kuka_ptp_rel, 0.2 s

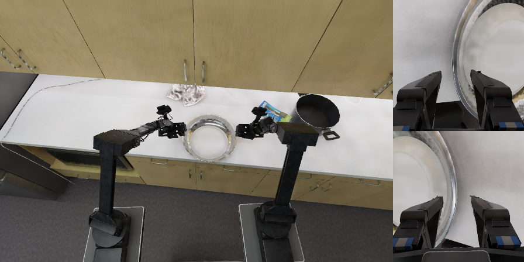R joints -7 36 21 57 27 -51, 449 -272 93, 33 34 -88, -5 -93 -37, 39. L joints -20 41 5 -36 25 9, 465 54 97, 25 -38 -89, -3 -92 38, 39. Camera -95 -22 1078, 51 -1 -86, -5 -100 -1

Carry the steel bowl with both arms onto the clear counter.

R: PTP_REL {A1 0.87, A2 2.86, A3 -2.17, A4 1.38, A5 -0.63, A6 -0.76}
R: GRIP(37.8)
L: PTP_REL {A1 -0.42, A2 2.80, A3 -2.26, A4 -0.56, A5 -0.65, A6 0.38}
L: GRIP(37.8)
